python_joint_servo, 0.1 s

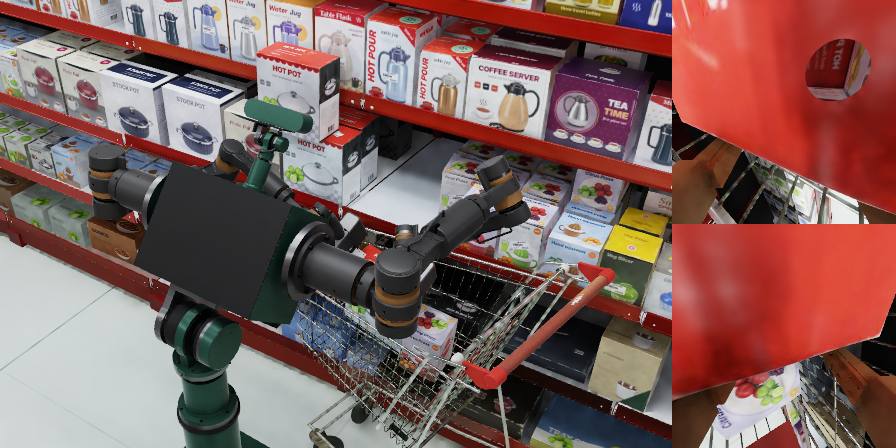R joints 43 81 -36 -101 46 57 35, 594 -227 -75, 53 10 -84, 84 -19 51, 50. L joints -33 101 21 -83 -52 74 -6, 631 3 -55, 52 -3 -86, -84 17 -51, 51. Base. Head 0 30. Camera -825 -908 1237, 69 46 -56, 56 -83 0
right.servo_j([0.752, 1.421, -0.627, -1.768, 0.801, 0.996, 0.616])
right.gripper.move(0.050)
left.servo_j([-0.573, 1.762, 0.365, -1.449, -0.915, 1.295, -0.107])
left.gripper.move(0.051)
base.move(0.000, 0.000, 0.000)
head.move(0.000, 0.521)

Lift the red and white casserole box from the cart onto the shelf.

right.servo_j([0.789, 1.416, -0.617, -1.789, 0.849, 0.999, 0.594])
left.servo_j([-0.590, 1.769, 0.342, -1.459, -0.944, 1.319, -0.102])
left.gripper.move(0.050)
